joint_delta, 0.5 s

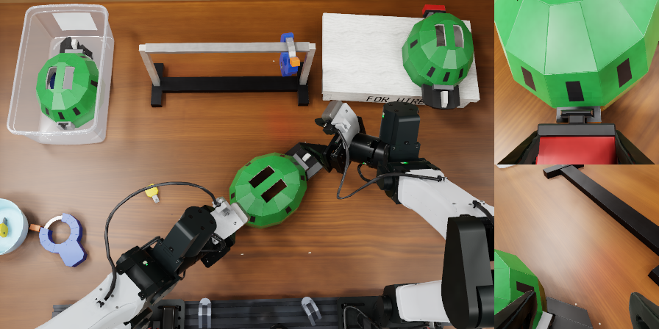R joints 1 91 37 12 -46 -32, 352 -112 99, 47 74 -48, 83 -55 -4, 62. L joints -43 55 14 -6 -1 11, 182 71 53, 49 -47 -74, -78 -62 -12, 46. Camera 30 32 894, 31 -1 -95, -2 -100 0

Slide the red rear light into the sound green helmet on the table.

R500500500500500500501 L492503498497500494455
